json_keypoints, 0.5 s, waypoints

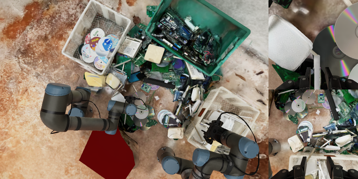R 349 -386 451, 1 24 -97, 100 -4 0, 44. L 212 87 46, -5 13 -99, 35 -93 -14, 32. Camera 324 57 1482, 3 3 -100, 46 -89 -1
{"right": {"points": [347.8, -415.2, 567.6, 317.1, -385.2, 451.1, 380.9, -387.7, 451.1]}, "left": {"points": [217.3, 71.3, 164.8, 220.7, 62.8, 42.4, 202.8, 110.7, 49.5]}}

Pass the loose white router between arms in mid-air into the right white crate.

{"right": {"points": [347.7, -415.3, 567.6, 316.9, -385.3, 451.1, 380.8, -387.8, 451.1]}, "left": {"points": [216.8, 72.5, 158.5, 220.0, 64.6, 36.1, 202.3, 112.0, 43.2]}}
